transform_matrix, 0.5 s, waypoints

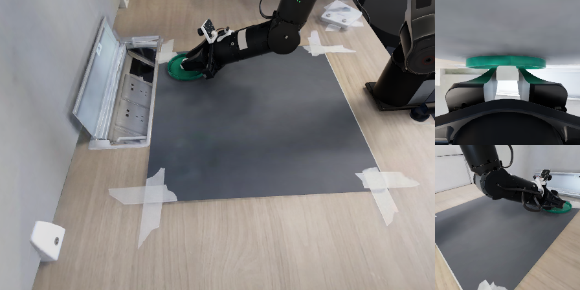R 411 -133 23, 85 -28 -45, 31 95 -1, 24. Camera 377 412 430, -2 -60 -80, -100 7 -2
matrix: -0.427 0.305 0.851 0.411 0.127 0.952 -0.278 -0.133 -0.895 -0.010 -0.445 0.023; gripper: 0.024

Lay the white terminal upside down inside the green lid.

matrix: -0.401 0.312 0.861 0.414 0.132 0.950 -0.283 -0.136 -0.907 0.001 -0.422 0.025; gripper: 0.012
